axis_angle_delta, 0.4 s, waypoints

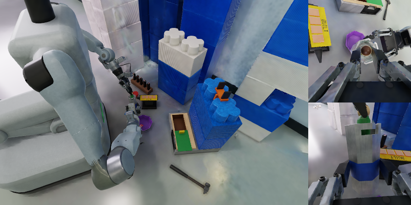R 252 33 160, 24 91 -33, 97 -22 11, 52. L 256 69 233, 29 -67 -68, -47 -72 51, 19. Camera 160 -642 1022, 21 58 -79, 94 -35 0

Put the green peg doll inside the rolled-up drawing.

right position: 0.0 0.0 0.0; rotation: 0.73 -0.48 0.48 0.1; gripper: 1.2
left position: 0.2 0.4 -0.3; rotation: 0.91 -0.31 -0.26 0.2; gripper: 1.3
